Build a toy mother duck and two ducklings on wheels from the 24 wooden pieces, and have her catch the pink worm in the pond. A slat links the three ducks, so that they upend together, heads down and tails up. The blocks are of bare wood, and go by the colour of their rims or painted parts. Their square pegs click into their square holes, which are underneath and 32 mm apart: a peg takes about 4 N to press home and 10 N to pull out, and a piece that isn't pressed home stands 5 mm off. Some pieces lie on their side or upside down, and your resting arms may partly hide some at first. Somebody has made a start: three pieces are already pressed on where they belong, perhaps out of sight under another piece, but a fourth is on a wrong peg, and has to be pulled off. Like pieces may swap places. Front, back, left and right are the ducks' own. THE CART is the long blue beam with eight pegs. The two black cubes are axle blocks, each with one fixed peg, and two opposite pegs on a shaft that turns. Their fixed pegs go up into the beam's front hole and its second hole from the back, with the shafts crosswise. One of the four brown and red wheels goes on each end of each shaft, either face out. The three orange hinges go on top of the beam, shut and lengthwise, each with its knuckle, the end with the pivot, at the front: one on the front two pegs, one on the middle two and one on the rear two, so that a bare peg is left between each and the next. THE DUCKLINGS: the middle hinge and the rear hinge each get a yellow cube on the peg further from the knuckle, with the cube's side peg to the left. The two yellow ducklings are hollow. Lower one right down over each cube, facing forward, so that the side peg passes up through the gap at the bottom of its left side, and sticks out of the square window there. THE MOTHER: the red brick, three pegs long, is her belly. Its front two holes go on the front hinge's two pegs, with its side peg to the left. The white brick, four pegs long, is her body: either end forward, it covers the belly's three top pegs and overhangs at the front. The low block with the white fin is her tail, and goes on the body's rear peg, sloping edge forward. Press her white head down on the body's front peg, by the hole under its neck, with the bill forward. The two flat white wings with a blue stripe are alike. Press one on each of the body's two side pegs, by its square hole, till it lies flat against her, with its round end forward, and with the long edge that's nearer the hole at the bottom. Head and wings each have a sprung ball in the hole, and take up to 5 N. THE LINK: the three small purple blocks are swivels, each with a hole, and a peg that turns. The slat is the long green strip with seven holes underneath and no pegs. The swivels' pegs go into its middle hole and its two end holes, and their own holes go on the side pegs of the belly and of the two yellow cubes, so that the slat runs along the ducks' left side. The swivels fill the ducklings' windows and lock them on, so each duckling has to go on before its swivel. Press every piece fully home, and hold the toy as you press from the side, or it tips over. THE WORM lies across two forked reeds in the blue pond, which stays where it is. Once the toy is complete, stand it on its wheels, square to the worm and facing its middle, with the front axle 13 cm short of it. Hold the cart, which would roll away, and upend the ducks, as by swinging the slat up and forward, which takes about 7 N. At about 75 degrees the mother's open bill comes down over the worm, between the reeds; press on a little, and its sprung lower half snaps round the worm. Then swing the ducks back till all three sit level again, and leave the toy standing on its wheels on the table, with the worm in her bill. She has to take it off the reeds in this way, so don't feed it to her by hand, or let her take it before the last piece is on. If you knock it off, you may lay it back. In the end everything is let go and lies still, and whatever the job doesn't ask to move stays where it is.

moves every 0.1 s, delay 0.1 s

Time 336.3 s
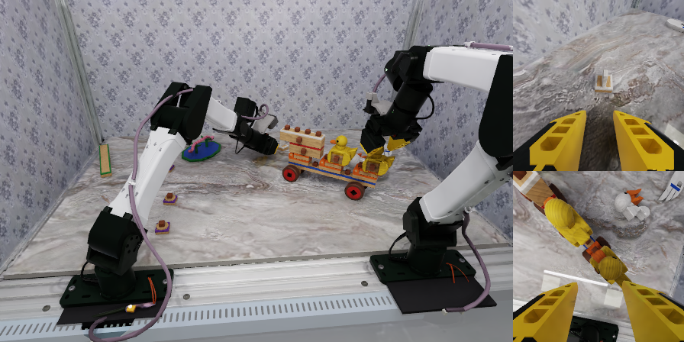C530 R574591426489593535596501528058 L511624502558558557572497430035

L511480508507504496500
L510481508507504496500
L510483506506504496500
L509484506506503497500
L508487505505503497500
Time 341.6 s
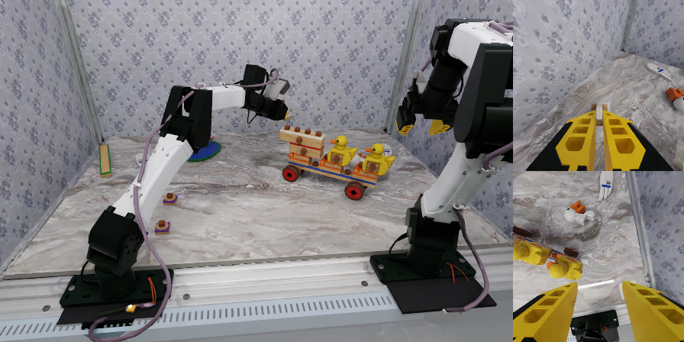C530 R596579428505592539599500487058 L523591510565543563569501428005

R503496501 L512419442502492496496
R503496501 L508437435499491498496
R503497501 L498457432496489499496
R502499500 L491465433497487499496
L481472433497486499496
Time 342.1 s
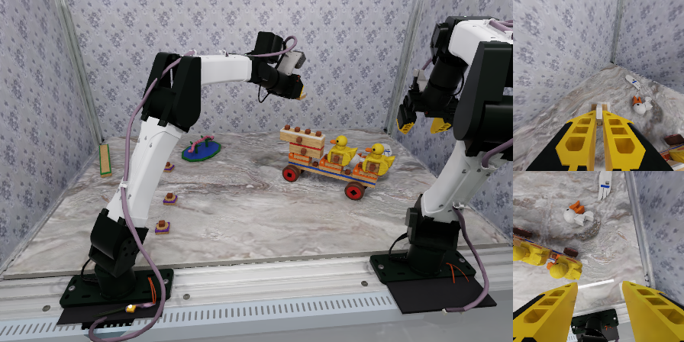C530 R597579429505592538599500486058 L530570486561544566574499432005

L477474433499485499496
L472479435501485498496
L468485436502485497496
L465495441503486497496
L464502447505486496496
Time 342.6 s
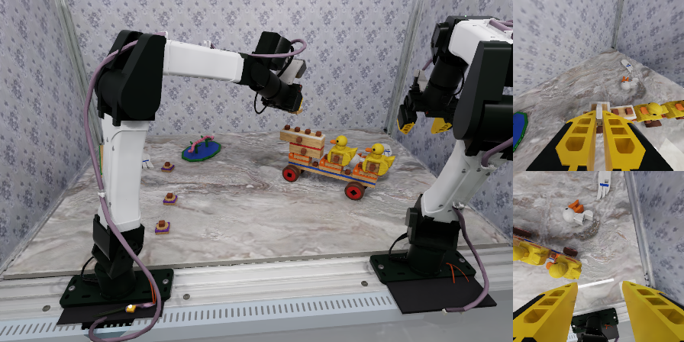C530 R597579428505593537599500485058 L523571456549553569582499442005

L466512455506487495496
L467520461507487494496
L473527472507489493496
L478532480508490493496
L486530492508492492496
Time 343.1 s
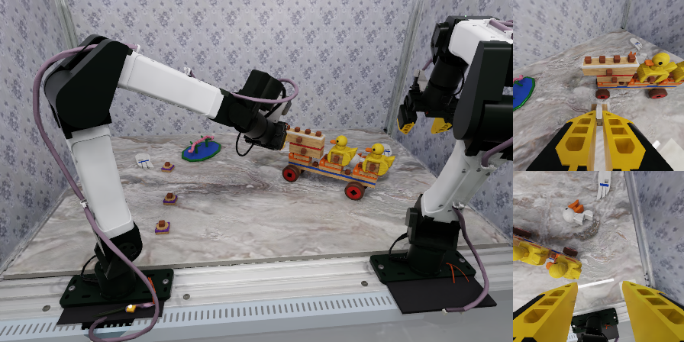C530 R597579428505593537599500485058 L512587437540556572587502450005

L493527499509494491496
L498521504509495490496
L499525504508497491496
L497524501506498493496
L496519500506498493496
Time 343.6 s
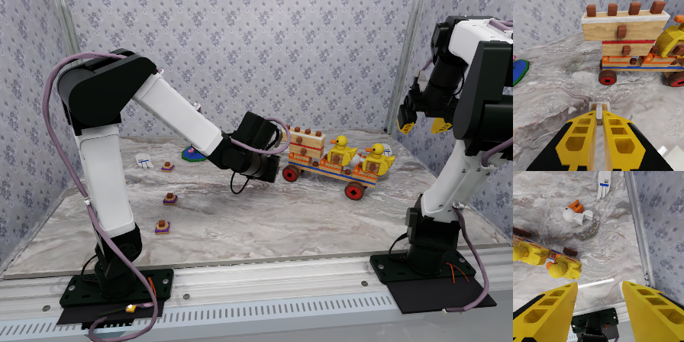C530 R597579428505593537599500485058 L507606433536554576589503455005

L496513500506498493496
L496512499506498493496
L496511499505498494496
L496510499505498495496
L497507500505498495496
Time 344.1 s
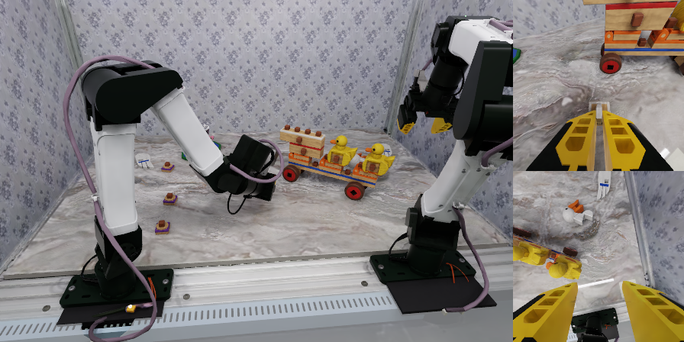C530 R597579428505593537599500485058 L505618431537552577590501456005

L498506501504499495496
L498501501504499496496
L498496501504499496496
L498494501503499496496
L497494500503499497496
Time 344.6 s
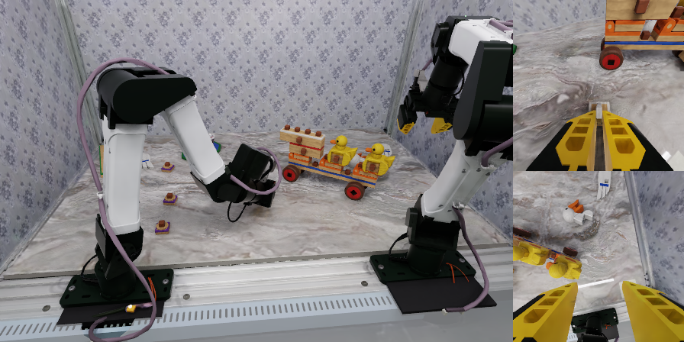C530 R597579428505593537599500485058 L505622431538551577590500456005

L496496500502499498496
L496497499502499498496
L496497500
L498496501
L499496501
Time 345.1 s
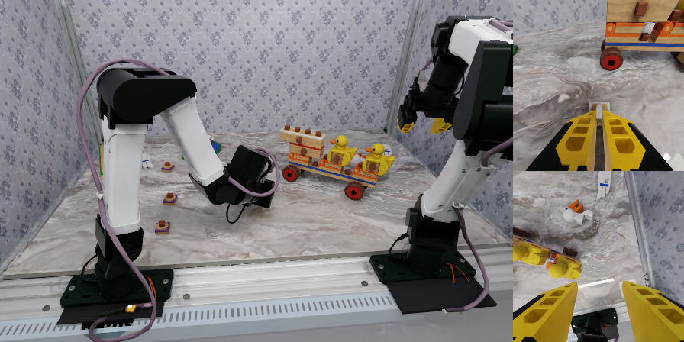C530 R597579428505593537599500485058 L505622431539549578590499456005

L499496501
L499497501
L499498500
hold
hold
hold
L500498500
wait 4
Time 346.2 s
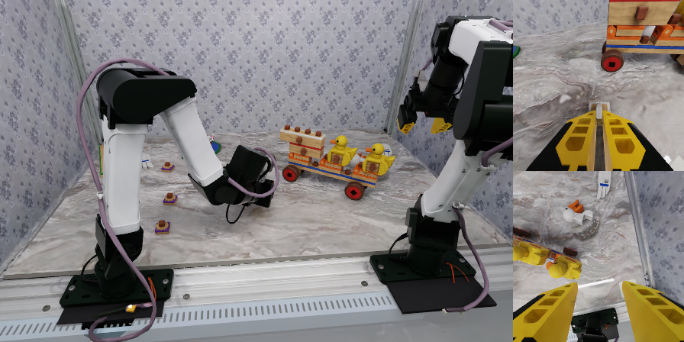C530 R597579428505593537599500485058 L505621431539548579590499457005

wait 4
L500504500
L499507500
L499509500
L500510501
L501509501
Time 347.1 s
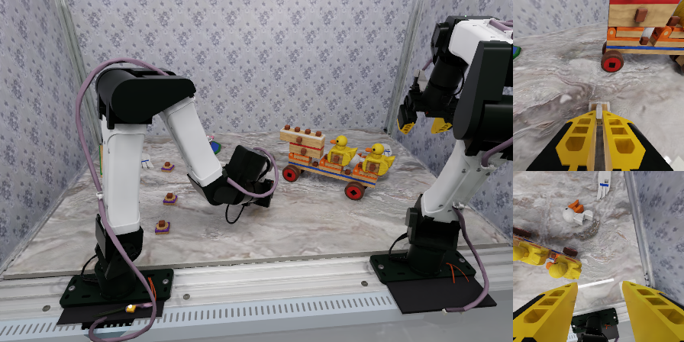C530 R597579428505593537599500485058 L504621431539547579590499457005

L501510500
L500512499
L500512499
L500513499
L500511499
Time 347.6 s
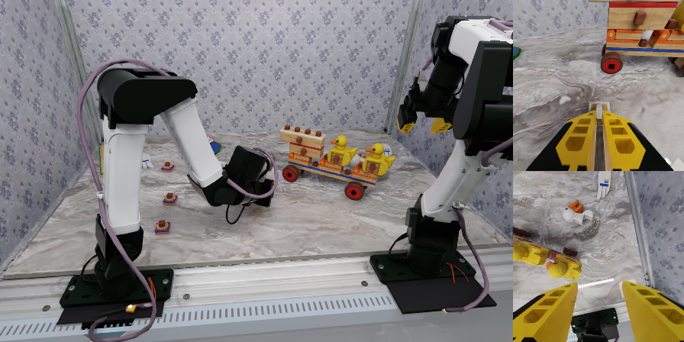C530 R597579428505593537599500485058 L505620431539546580590498457005

L500506500
hold
hold
hold
hold
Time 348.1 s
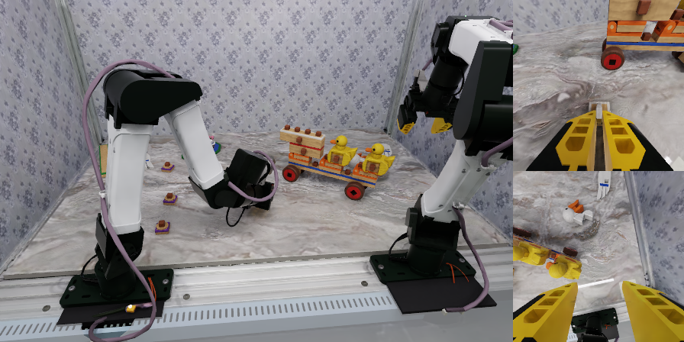C530 R597579428505593537599500485058 L505623431539547579590499457005

hold
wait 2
L500500500500500500530
L500500499500500500530
L500500499500500500520
hold
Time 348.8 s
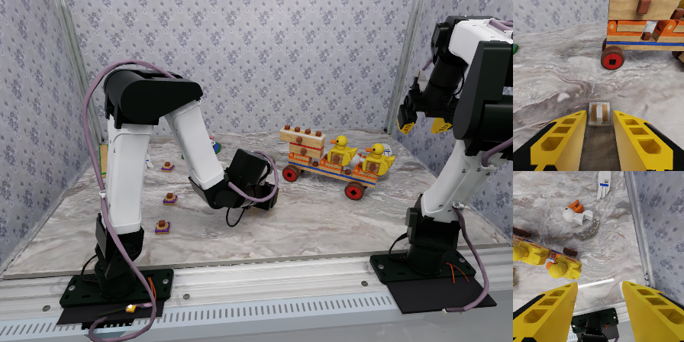C530 R597579428505593537599500485058 L505623431539547579590499457034

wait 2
R492494508500501501500
R483489515500503502500
R468482525501505504500 L496489494
R456480528500506506500 L492479487500499501500
R447481526499509507500 L490453497498498503520
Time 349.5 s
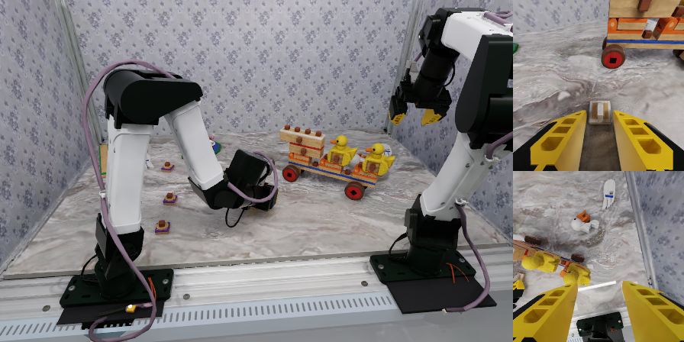C530 R593575434504592540599502485058 L504623431539548579590499457034

R443483523497511508500 L491429510498497505520
R439492516495513508487 L479420520495495508516
R439500512494514507487 L466423522492494512507
R438512505492514505481 L440448513485494518500
R438519502491514504488 L425467505480495522500
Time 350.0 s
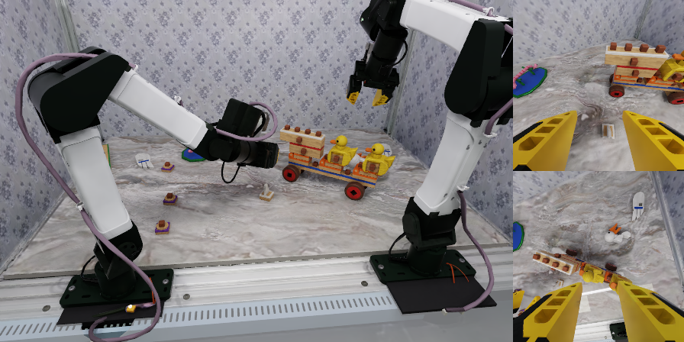C530 R564567448496591542597513481043 L498593438533547582593499463060

R440527498491513502494 L413486495475495522500
R442532496491513500500 L409494487473496520500
R445537491492512498500 L410500475472497515500
R446540490493512497500 L412501467471497511500
R449543487495511496500 L419500454471497506500
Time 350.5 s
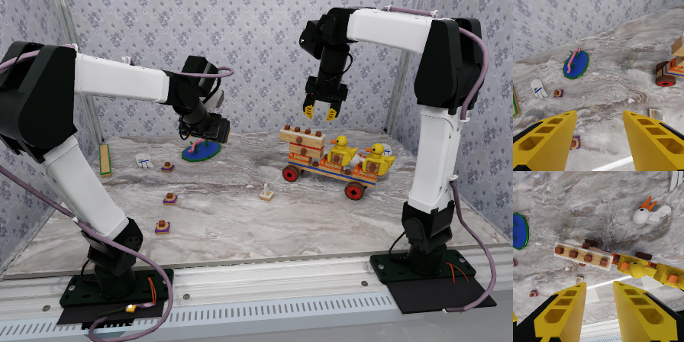C530 R539577448496595532595513472034 L467586443511568573597510476060

R450545485496510496500 L426498445471497502500
R453547481497510495500 L441501436473498497500
R455550476497509494500 L454504431476498494500
R460552472498509493500 L474507435481501493500
R465554469498509492500 L487510442485502493500
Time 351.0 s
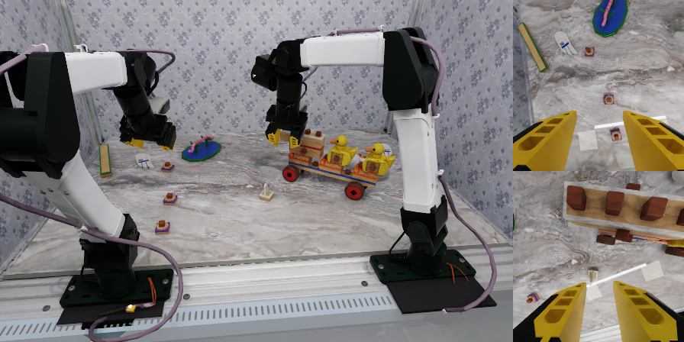C530 R514596440502597525593508464034 L432588427499588548599507490060

R475550470499508492500 L500510456488504494500
R483546473499507491500 L504509469490504495500
R494541482500506492500 L507503480494504496500
R502537489500505493500 L505501484495503497500
R508528493500503493500 L504501484496503498500
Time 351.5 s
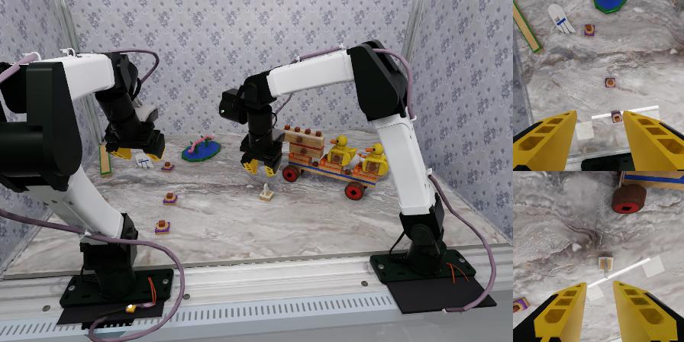C530 R501611431506597524591505458034 L430590418503591540599502490060

R509520495500502493500 L504500485496503498500
R509514495500501493500 L503500486497502498500
R510513493500500493500 L502500490497501499500
R511513492499500493500 L501501494
R512513492499500492500 L501501497
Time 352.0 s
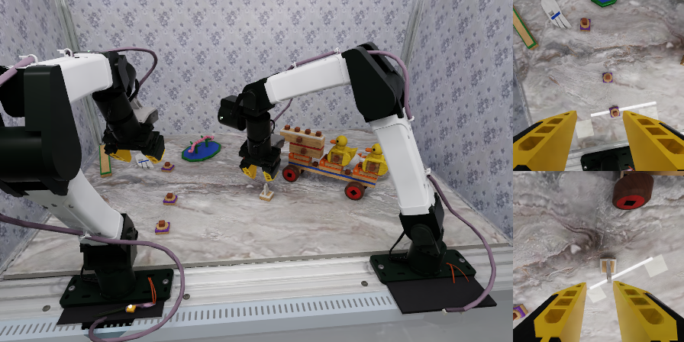C530 R500614432506597525590506456034 L430590415505592538599500488060

R510510493498500493500
R508507495499500495500
R507503496499500496500
R506501496499500497500 L500499502
R504499497 L500499502
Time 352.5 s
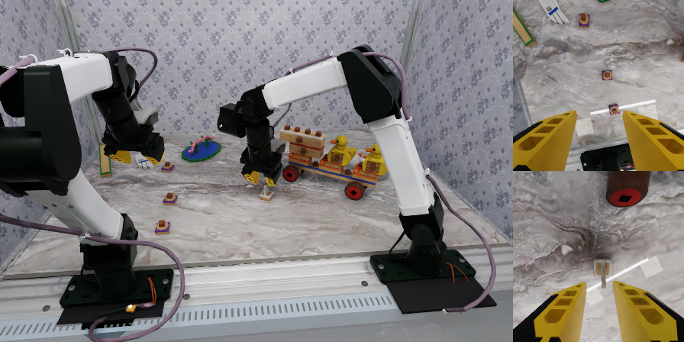C530 R502617431511596525590501456034 L430591414505593536599499487060

R504499497 L500499502
R503499498 L500499502
R502499499
L499499502
L499499502
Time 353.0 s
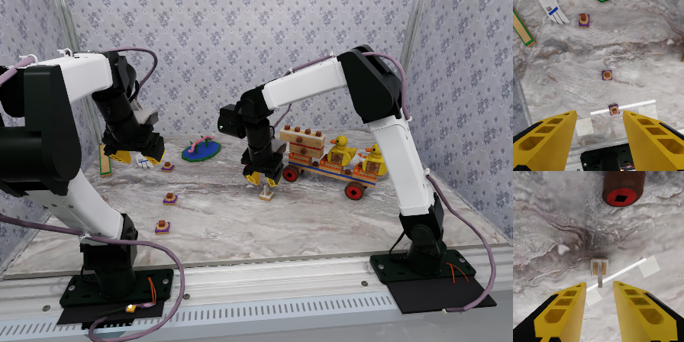C530 R503617430512596524590499456034 L430591414505593536599499487060

L499499502
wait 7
L500499502
R500506502 L500499502
R501513503
R501519505 L499499501
R498522508 L499499501
R494520510501499503500 L500499501
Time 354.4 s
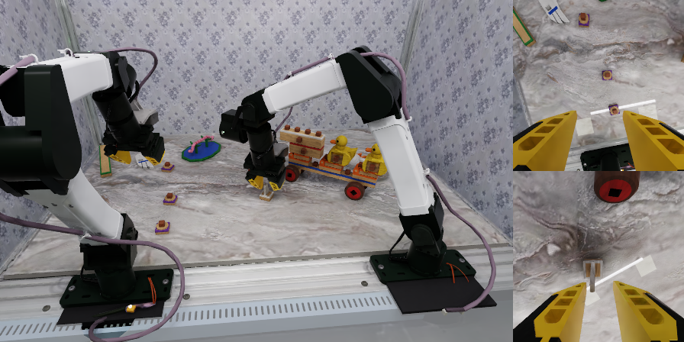C530 R506620429515596522590496456034 L430591414505593536599499487060

R493519511501499504500
R493515511501499503500
R494511509501499503500
R493508508501498503500
R494507507501498503500
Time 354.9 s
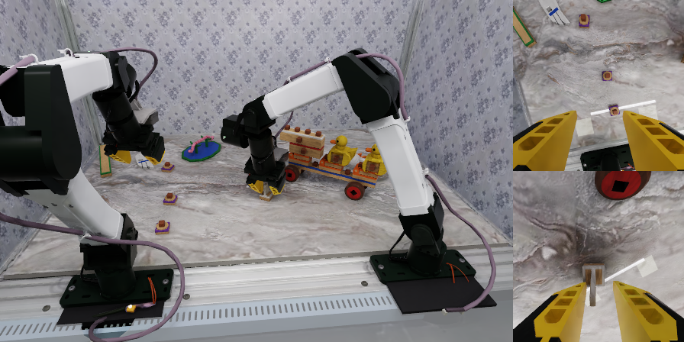C530 R505624430514596523590497456034 L430591414505593536599499487060

R494507506
R495506506
R495505505
R497505503
R498504501
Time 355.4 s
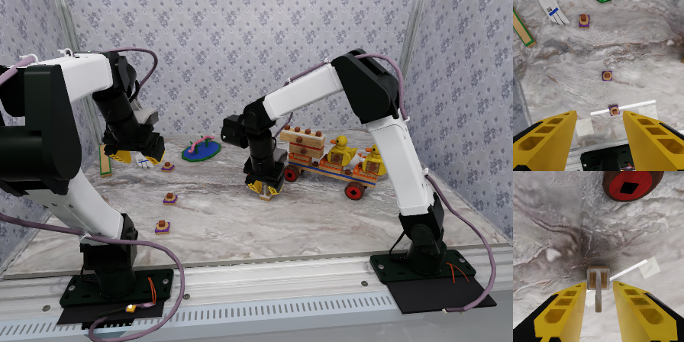C530 R504625431512596524590500457034 L430591414505593536599499487060

R499502499
hold
hold
hold
R500499499499501500466
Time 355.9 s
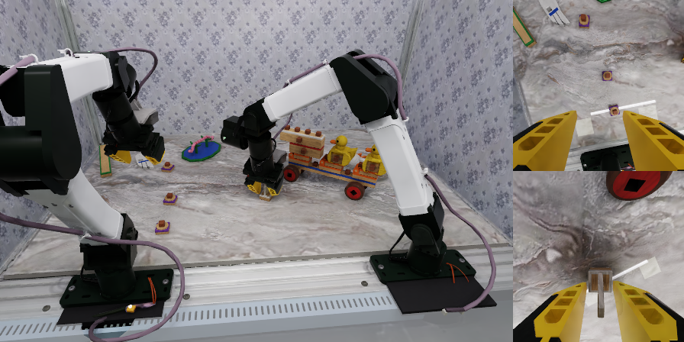C530 R504626432511596524591500458034 L430591414505593536599499487060

R500499499500501500466
R500499500500501500487
R500499500500501499495
R500499500500501499495
R500499500500500499495
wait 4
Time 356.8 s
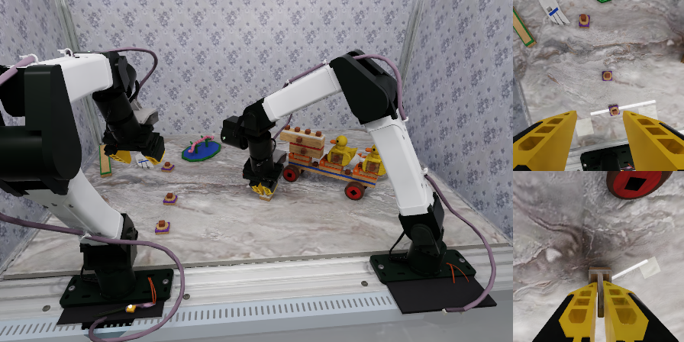C530 R504626431511596524591500458005 L430591414505593536599499487060

hold
hold
R501485500
R501472501500499500495
R504450510499491502495
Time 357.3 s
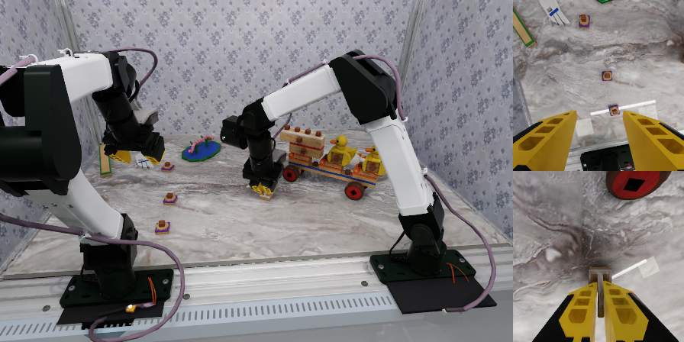C530 R504625431512596523591499458005 L430591414505593537599499487060

R509433518498482503495
R518419524499472505495
R525408526500465506495
R531405521502458506495
R534409516503453505495
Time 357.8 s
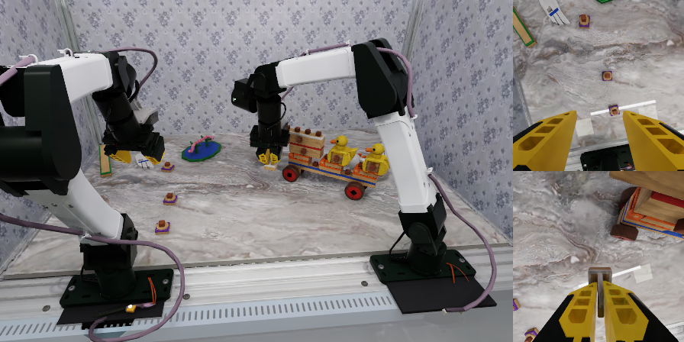C530 R508603442504597524597502477005 L430591414505593537599499487060

R539424509504449502495
R541436506504446500495
R540453503504445499495
R538464503504444499495
R535477501503444499495
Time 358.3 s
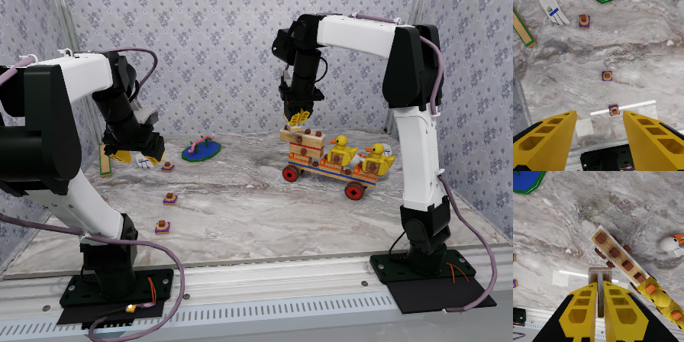C530 R526582450492597523596501530005 L430591414505593537599499488060

R532484501503445500495
R526488500504449502495
R521490499505454504495
R513498496505463505495
R508505494505471505495
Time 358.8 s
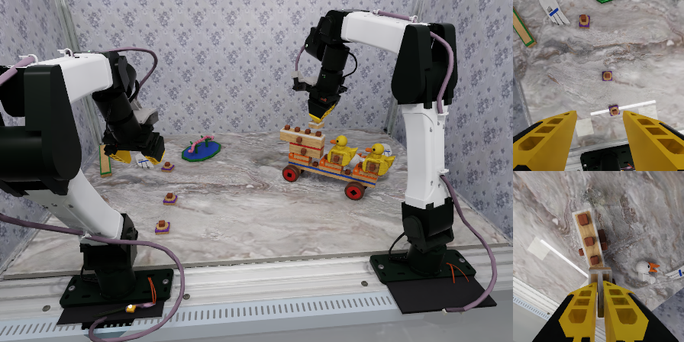C530 R541582454486598513567500574005 L430591414505593537599499488060

R500500494506480506495
R495493498507487507495
R494493499505491506495
R494493499504494506495
R494493499504496506495
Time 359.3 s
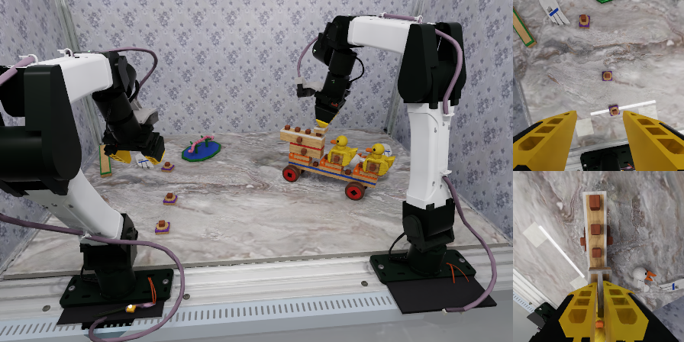C530 R544584453483598511553500585005 L430591414505593537599499488060

R495493499504497506495
R495493499503497505495
R496493501503498504495
R497493503503499503495
R499494503503500502495
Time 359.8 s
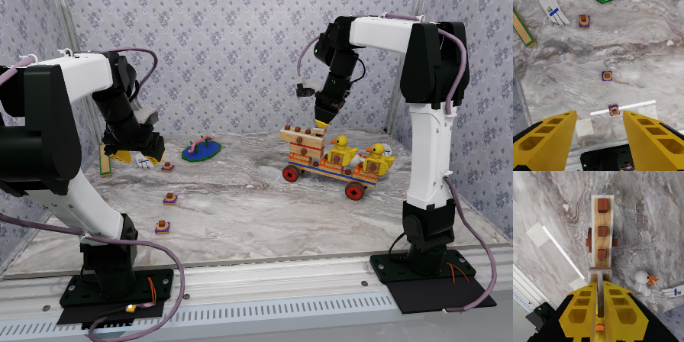C530 R542584452479597510550502587006 L430591414505593537599499488060

R500495502
R500497502
hold
hold
hold
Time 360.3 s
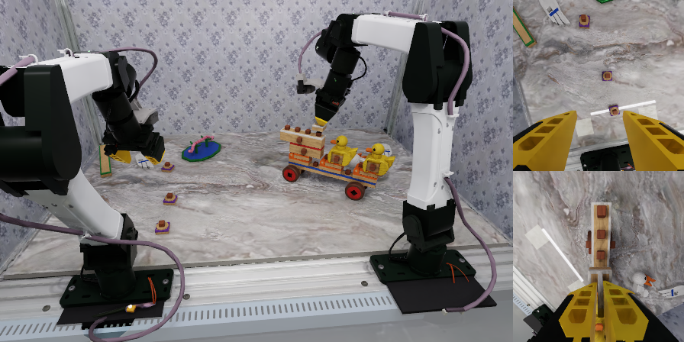C530 R542582452478597513549500587006 L430591414505593537599499488060

R501502500
R501504500
R501504500
R501503500
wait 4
R501501499500501500495
R501502499
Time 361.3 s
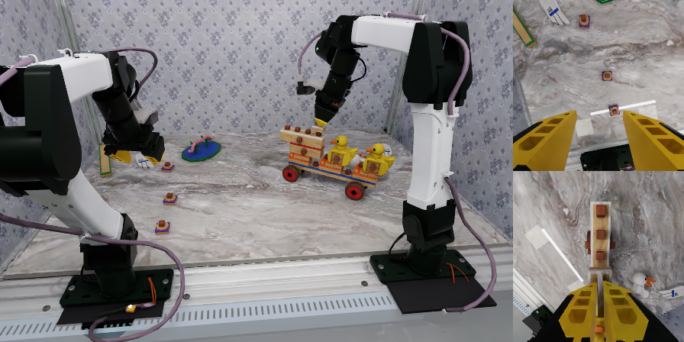C530 R542583452478597513549500587005 L430591414505593537599499488060

hold
hold
R501498501
hold
hold
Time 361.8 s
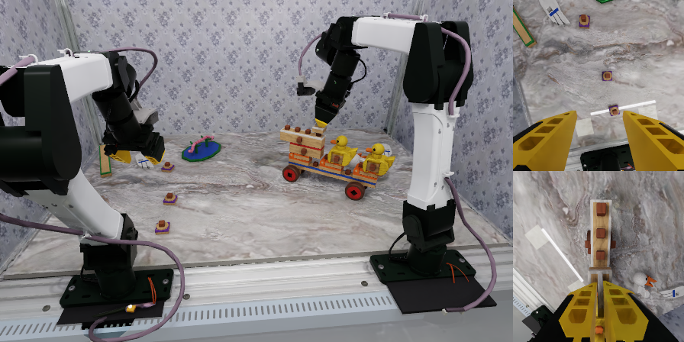C530 R542584452478597513550500587005 L430591414505593537599499488060

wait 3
R499503500499501499495
R499506501
R499507501498501499495
R499507501
R499507501
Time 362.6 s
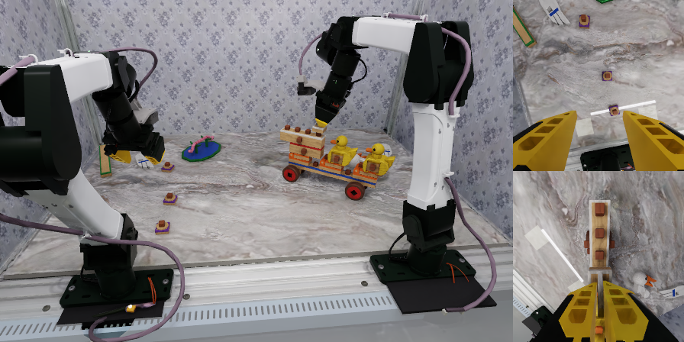C530 R543584452477597513550500586005 L430591414505593537599499488060

R500507501
R499507501
R499507501
R499507501
R499507501
R500507501
R500507501
R500507501
R500506501
R500503500
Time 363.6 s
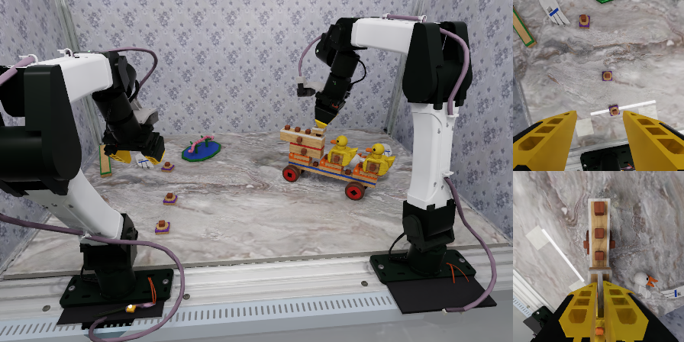C530 R543585453478597512551501586005 L430591414505593537599499488060

R501502500
hold
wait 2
R502506498499500498495
R503509497498500498495
R503511496497500498495
